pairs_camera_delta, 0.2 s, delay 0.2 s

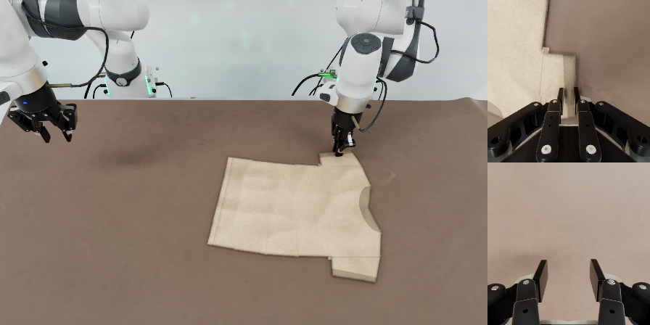R -432 -60 875, -2 60 80, -100 4 -5, 46. L 277 -35 1105, 0 69 72, -14 -71 69, 18. Camera 877, 2 -60 -80

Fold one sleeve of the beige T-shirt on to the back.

R: position x=+0 y=+0 z=+0 grip=-1 | L: position x=+1 y=-3 z=-3 rotation rx=-0.4 ry=+0.0 rz=+0.0 grip=-18
